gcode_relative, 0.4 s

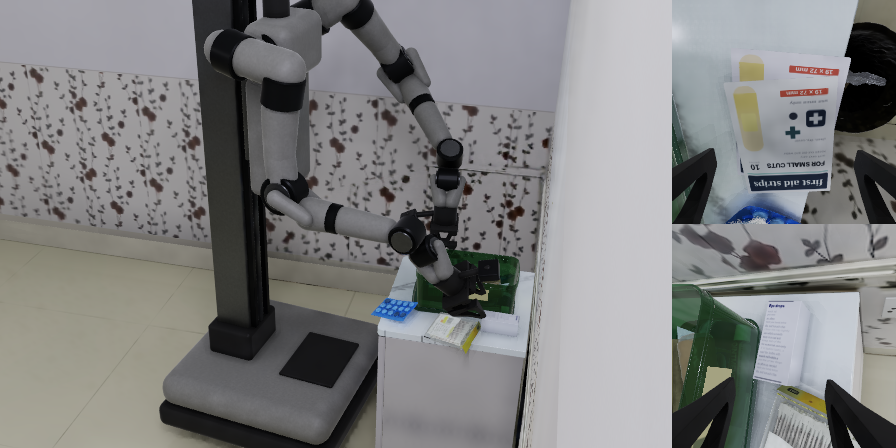R 563 -132 86, 56 47 -68, 25 -88 -41, 57. L 407 124 40, 0 -1 -100, -23 97 -1, 88. Base. Camera 846 -1649 1091, -33 82 -47, 93 38 0

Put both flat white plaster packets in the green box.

T1 G91 G1 X3.8 Y2.1 Z-15.9 A-0.4 B0.5 C0.3 S58.8
T2 G91 G1 X0.0 Y0.0 Z0.0 A0.0 B0.0 C0.0 S90.0
